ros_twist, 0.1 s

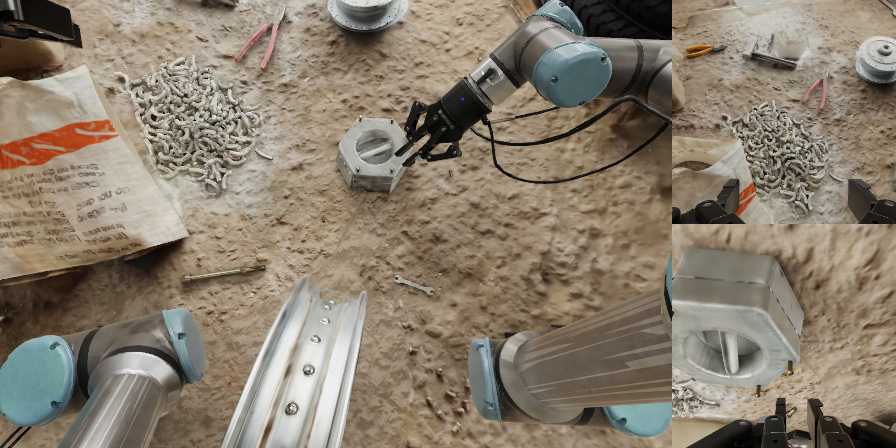R 404 -130 143, -38 64 -67, -84 -54 -3, 21. L 382 343 450, 51 0 -86, 1 -100 1, 88. Camera 72 3 770, 29 0 -96, 2 -100 0

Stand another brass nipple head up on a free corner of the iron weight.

right_twist: {linear: {x: 0.006, y: -0.009, z: 0.012}, angular: {x: -0.03, y: -0.01, z: 0.16}}
right_gripper: {position: 0.020}
left_twist: {linear: {x: 0.000, y: 0.000, z: 0.000}, angular: {x: 0.00, y: 0.00, z: 0.00}}
left_gripper: {position: 0.088}
